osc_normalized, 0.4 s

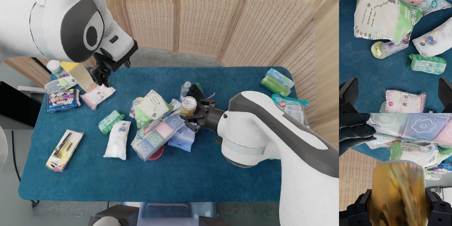R 499 -22 243, 42 75 -51, -87 48 -1, 50. L 542 221 369, -1 0 -100, -88 48 1, 85. Camera 244 12 848, 36 5 -93, 12 -99 -1

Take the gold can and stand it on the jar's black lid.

[-0.097, -0.286, -0.007, 0.003, -0.002, -0.003, 0.76, 0.003, -0.001, 0.000, 0.000, 0.000, 0.000, -1.00]
